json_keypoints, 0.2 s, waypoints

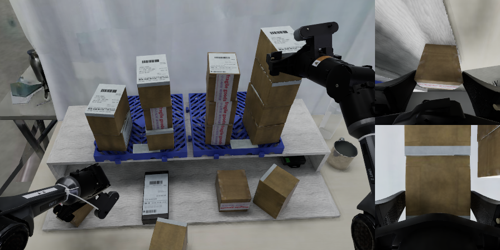R 461 -268 471, 93 13 -35, -14 99 0, 99. L 285 319 112, 27 50 -82, -89 45 -2, 98. Camera -131 0 828, 71 -1 -71, -2 -100 0
{"right": {"points": [350.0, -283.7, 512.3, 469.6, -327.4, 470.8, 453.4, -209.5, 470.7]}, "left": {"points": [252.7, 258.8, 210.7, 232.3, 345.3, 110.7, 337.8, 291.9, 113.0]}}

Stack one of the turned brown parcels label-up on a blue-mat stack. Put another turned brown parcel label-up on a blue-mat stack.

{"right": {"points": [314.1, -283.5, 501.7, 431.4, -326.5, 453.2, 411.6, -208.8, 448.3]}, "left": {"points": [220.6, 230.2, 246.1, 197.8, 296.1, 131.5, 310.7, 262.2, 152.1]}}
